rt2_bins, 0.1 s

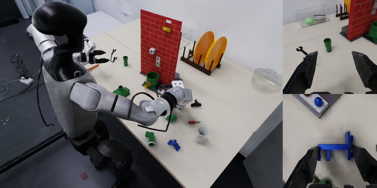R 366 -190 26, 30 42 -85, 81 -59 -1, 55. L 262 229 121, 95 -19 -25, -23 -96 -14, 59. Camera -118 -534 683, 44 54 -72, 77 -64 0

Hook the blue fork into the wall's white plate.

0 128 128 128 128 128 128 213 128 128 128 128 128 128 74
